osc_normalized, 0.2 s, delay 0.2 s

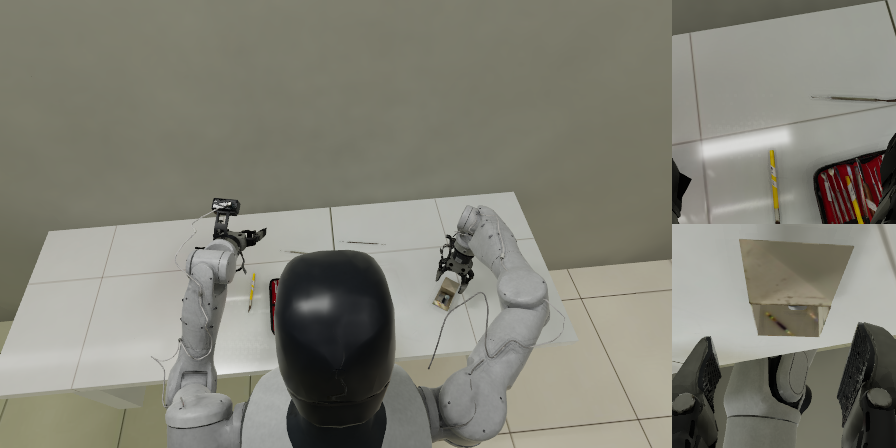R 414 -393 67, -34 24 -91, -56 -83 -1, 74. L 556 231 280, 81 -14 -57, -18 -98 -1, 120. Camera -101 -14 1234, 56 -2 -83, -9 -100 -3

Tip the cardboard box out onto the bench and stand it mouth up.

[-0.032, 0.023, -0.065, 0.035, 0.053, -0.001, -0.23, 0.000, 0.000, 0.000, 0.000, 0.000, 0.000, -1.00]
